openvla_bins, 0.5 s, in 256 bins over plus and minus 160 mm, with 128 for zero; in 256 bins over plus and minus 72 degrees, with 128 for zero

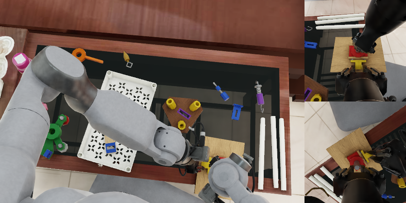R 232 214 1119, 17 9 98, -76 -62 18, 20. L 176 214 1152, 46 33 82, -16 95 -28, 21. Camera 1193, 0 -29 -96

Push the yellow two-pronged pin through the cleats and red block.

129 127 125 128 128 128 0 137 130 128 128 128 128 0
